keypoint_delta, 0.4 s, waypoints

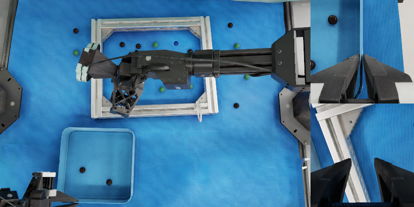R -65 707 182, -26 96 -2, 23 9 97, 27. L -184 730 -96, 73 68 -1, -2 0 -100, 3. Camera 791, 3 98 21, 100 -3 0

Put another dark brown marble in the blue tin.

R558535618514509517525500524 L500500500500500504500500495
